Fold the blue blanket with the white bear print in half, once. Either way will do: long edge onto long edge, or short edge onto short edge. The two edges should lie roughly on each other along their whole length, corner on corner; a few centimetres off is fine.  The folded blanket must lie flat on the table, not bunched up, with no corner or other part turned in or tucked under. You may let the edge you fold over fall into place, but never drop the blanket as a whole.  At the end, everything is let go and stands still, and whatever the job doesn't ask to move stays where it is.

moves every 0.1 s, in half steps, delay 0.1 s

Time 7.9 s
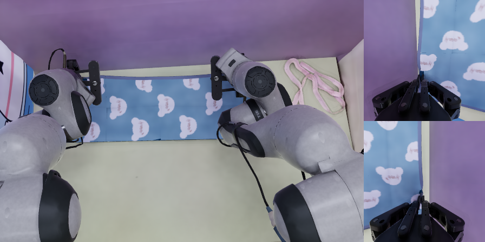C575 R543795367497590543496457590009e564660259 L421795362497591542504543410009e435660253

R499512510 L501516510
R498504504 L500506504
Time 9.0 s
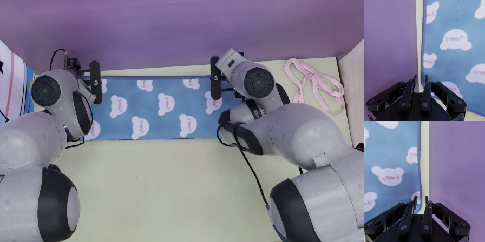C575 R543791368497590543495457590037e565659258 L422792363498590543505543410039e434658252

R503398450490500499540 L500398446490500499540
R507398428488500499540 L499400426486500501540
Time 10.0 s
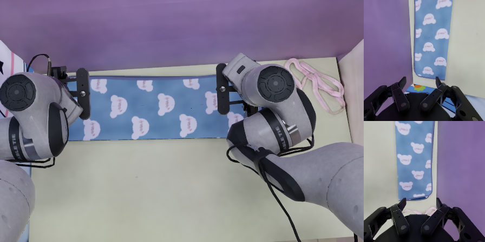C575 R544762342499595531496469595089e579638229 L423762337499595531505531405090e435637220

hold
hold
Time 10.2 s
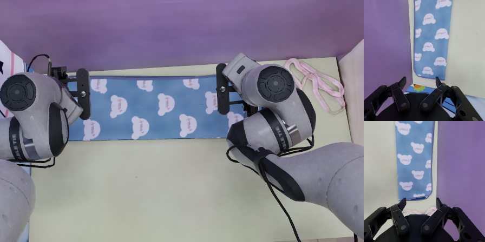C575 R544762342499595531496469595089e579638229 L423763337499595531505531405090e435637220

hold
hold
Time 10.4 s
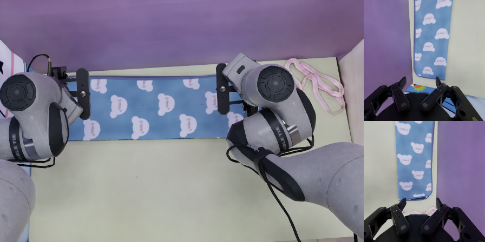C575 R544762342499595531496469595089e578638229 L423763337499595531505531405090e435637220

hold
hold
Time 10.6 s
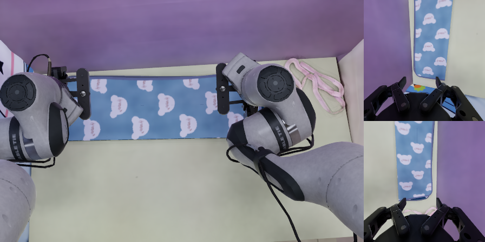C575 R544762342499595531496469595089e578638229 L423763337499595531505531405090e435637220

hold
hold
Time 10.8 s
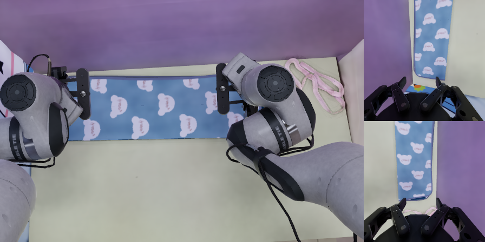C575 R544762342499595531496469595089e578638229 L423763337499595531505531405090e435637220

hold
hold
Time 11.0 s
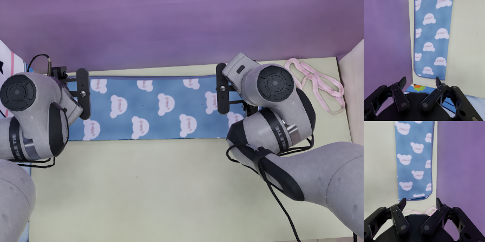C575 R544762342499595531496469595089e578638229 L423763337499595531505531405090e435637220

hold
hold
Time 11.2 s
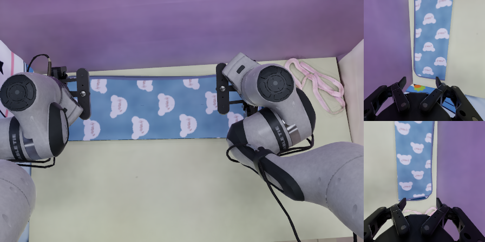C575 R544762342499595531496469595089e578638229 L423763337499595531505531405090e435637220

done
